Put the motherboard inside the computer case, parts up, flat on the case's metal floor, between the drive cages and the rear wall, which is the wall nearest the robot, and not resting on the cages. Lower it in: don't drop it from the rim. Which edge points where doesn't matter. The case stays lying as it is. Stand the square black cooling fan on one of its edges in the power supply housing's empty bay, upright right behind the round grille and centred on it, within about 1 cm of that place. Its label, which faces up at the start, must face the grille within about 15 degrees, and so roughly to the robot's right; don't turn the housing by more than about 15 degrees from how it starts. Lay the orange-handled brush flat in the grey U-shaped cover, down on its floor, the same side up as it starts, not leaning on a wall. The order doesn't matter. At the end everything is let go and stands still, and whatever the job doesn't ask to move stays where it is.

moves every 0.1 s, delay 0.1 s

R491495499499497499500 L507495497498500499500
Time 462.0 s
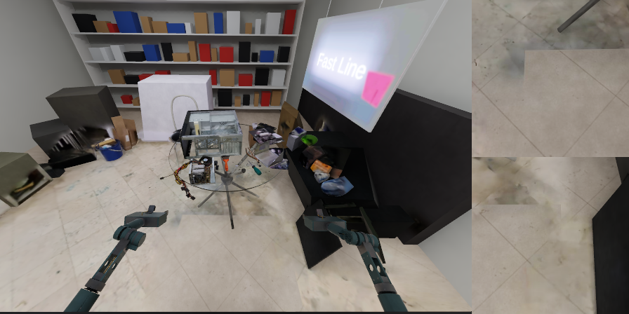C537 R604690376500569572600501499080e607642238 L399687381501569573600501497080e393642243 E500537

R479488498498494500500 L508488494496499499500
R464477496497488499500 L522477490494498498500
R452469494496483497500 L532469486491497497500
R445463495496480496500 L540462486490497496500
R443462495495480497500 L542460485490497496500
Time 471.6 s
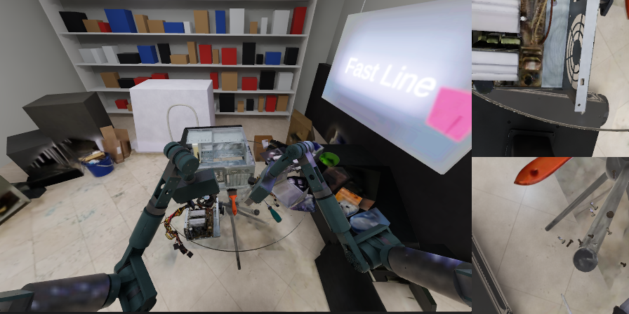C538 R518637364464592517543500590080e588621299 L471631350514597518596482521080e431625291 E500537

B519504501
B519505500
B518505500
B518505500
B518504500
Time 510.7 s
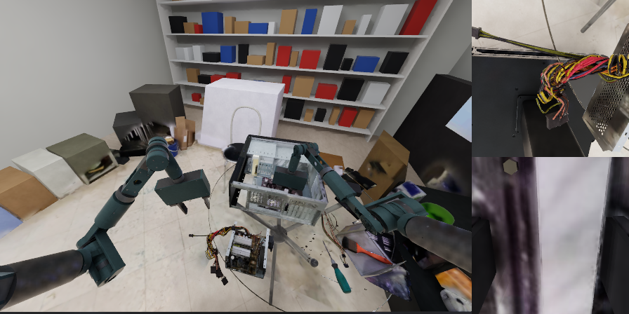C537 R564673392499600501594501466040e596605312 L462632341521598503597478512079e398621304 E500537

R500492500
R500484500
R500468500500500500511
R500454501500500500511
R500447503501500500512
R499445502501500500509
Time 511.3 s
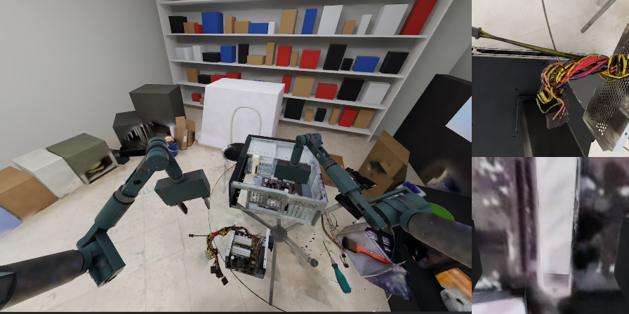C537 R565656390500600499594500466057e597600314 L462632341521598503597478512079e398621304 E500537

R499444502501500500512
R499444502501500500509
R499446502501500500510
R500448502501500500508
R500462502501500500506
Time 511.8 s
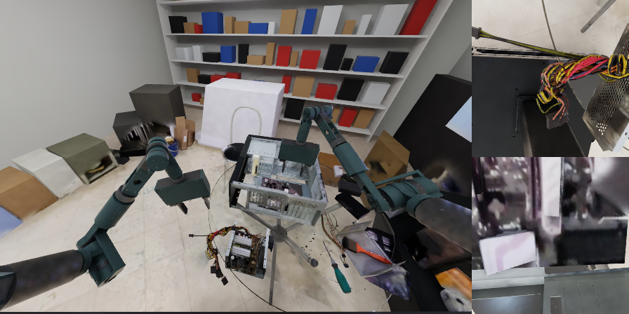C537 R565628391500600500594500466076e597590319 L462632341521598503597478512079e398621304 E500537

R499474501e493488504
R500488500e494495502
R499497501
hold
hold
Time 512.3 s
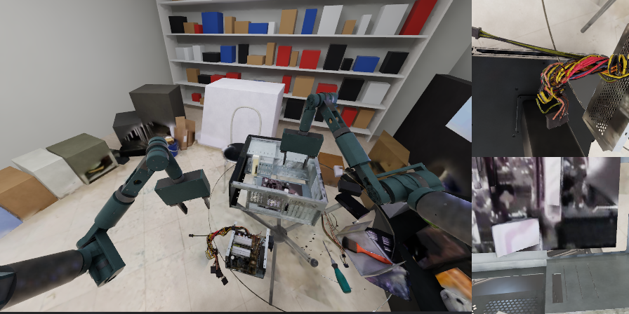C537 R565621391500600500594500465080e596585320 L462632341521598503597478512079e398621304 E500537

hold
hold
hold
hold
hold
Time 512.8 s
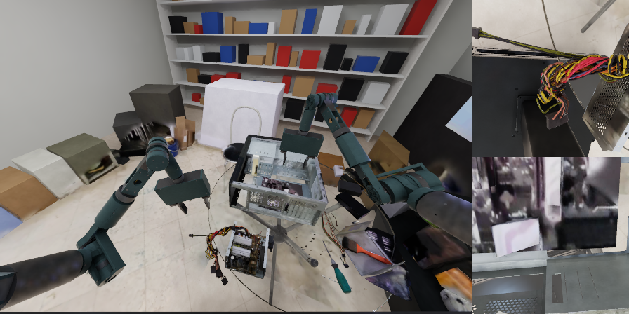C537 R565621391500600500594500466080e596585320 L462632341521598503597478512079e398621304 E500537

hold
hold
hold
hold
hold
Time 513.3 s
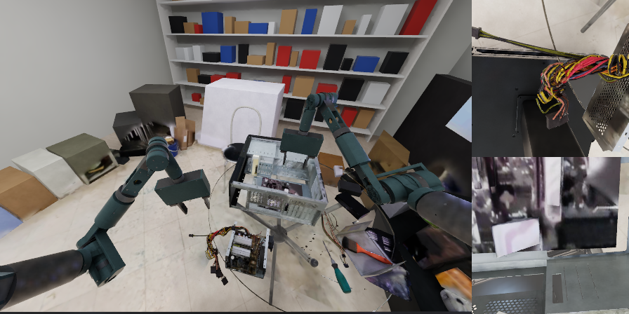C537 R565621391500600500594500466080e596585320 L462632341521598503597478512079e398621304 E500537

done
